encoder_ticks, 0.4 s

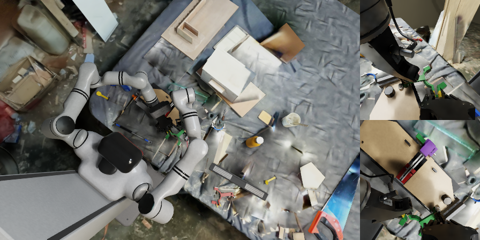R joints 92 91 -138 -50 -86 -103 185, 329 -118 122, -18 -18 -97, 72 -70 0, 10. L joints -59 -91 129 73 69 67 -109, 265 -54 97, -27 -66 -70, -93 38 0, 21. Camera 179 -200 1321, 14 11 -98, 63 -78 0
3091,3080,477,1482,1071,875,4149,10,1374,1012,3511,2873,2834,2810,811,21

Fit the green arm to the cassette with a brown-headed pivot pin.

3090,3086,475,1494,1070,876,4138,23,1374,1012,3511,2873,2834,2810,811,34
